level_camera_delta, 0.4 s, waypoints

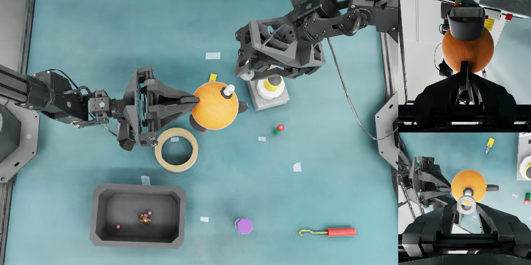R 97 560 226, -52 85 -7, 85 52 4, 29. L -11 636 191, 100 1 8, -9 22 97, 10. Camera 781, 2 98 20, 100 -2 0

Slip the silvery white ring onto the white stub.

R490520498500499499471 L500499500500500500490
